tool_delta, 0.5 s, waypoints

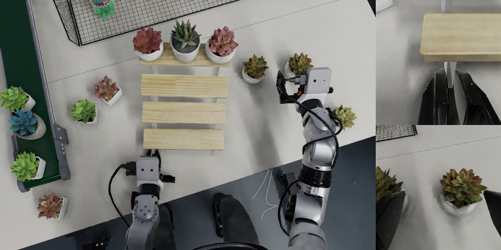R 266 742 305, -7 40 91, 100 3 7, 80. L -86 815 125, 3 43 90, 100 1 -3, 8. Camera 825, 0 97 23, 100 0 0

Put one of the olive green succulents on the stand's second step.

R487518504481496506501 L500500500500500500492
